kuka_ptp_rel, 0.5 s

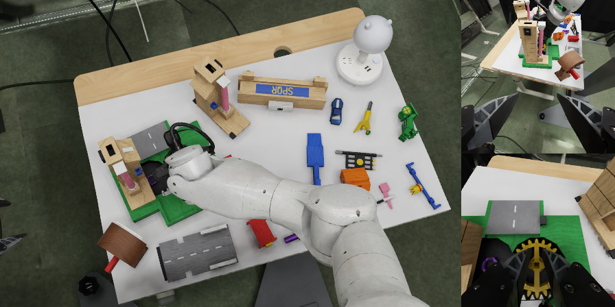R joints -48 -76 11 -60 85 25 -41, 486 -21 45, 47 9 -88, 20 -98 0, 19. L joints 73 -26 -65 -78 -16 3 -72, 390 327 222, 15 -61 -78, -97 -25 1, 69. Camera 83 -37 1230, 31 -8 -95, -26 -96 0

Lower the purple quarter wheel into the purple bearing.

R: PTP_REL {A1 -0.31, A2 8.28, A3 1.82, A4 -16.74, A5 3.93, A6 5.54, A7 -8.36}
R: GRIP(19.9)
L: GRIP(69.8)
